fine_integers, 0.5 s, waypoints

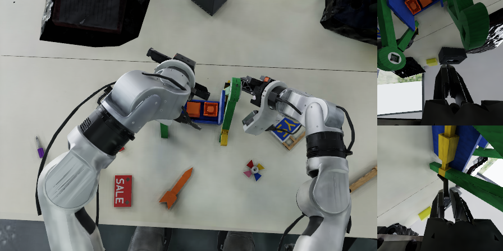R 436 -73 89, 48 58 -65, -6 77 64, 11. L 409 52 223, 64 -9 -76, 31 94 15, 0. Camera 145 19 834, 24 2 -97, 10 -100 0
43575,-7344,8889,1571,24767,9154,1078,40890,5224,22347,4544,23958,381,0

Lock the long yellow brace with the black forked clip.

43488,-7474,8898,1529,24934,9122,0,40886,5215,22326,4542,23944,378,0
